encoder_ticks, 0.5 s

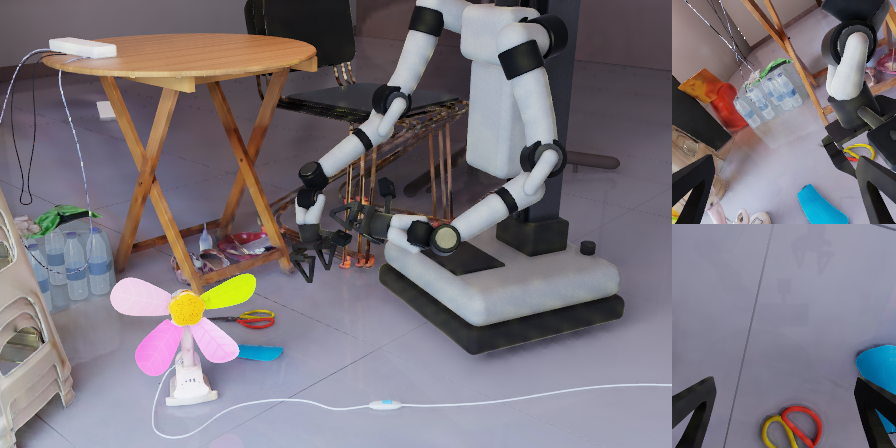R joints -17 -6 5 -42 -102 -38 -60, 489 -101 178, -12 17 -98, 81 59 0, 89. L joints 7 27 -15 -81 -12 -48 -32, 488 52 372, 48 -88 -6, -76 -38 -53, 89. Torso joints 210. Base. Camera 1246 1636 1001, -40 -85 -34, -91 42 0
1857,1982,2110,1576,893,1619,1370,89,2127,2350,1876,1127,1907,1501,1681,89,210,0,0,2048

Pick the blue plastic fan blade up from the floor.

1857,1982,2110,1576,893,1619,1370,89,2127,2350,1876,1127,1907,1501,1681,89,210,25,-1,2053
